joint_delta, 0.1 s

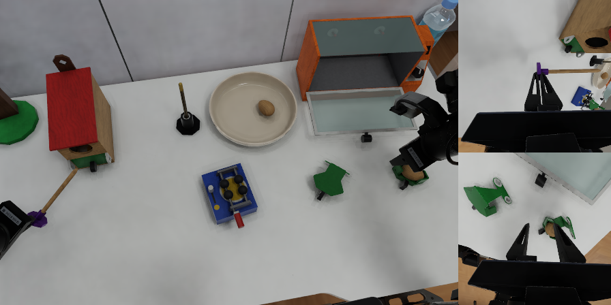R joints -8 99 -73 48 8 -29, 305 -350 85, 25 8 -96, 36 -93 1, 48. L joints 22 90 -52 24 -21 -22, 300 384 82, 51 -15 -85, 50 -75 43, 7. Camera 82 49 673, 44 -8 -89, -18 -98 0

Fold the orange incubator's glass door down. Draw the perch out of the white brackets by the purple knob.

R414497517523549291501 L417476466597529304495
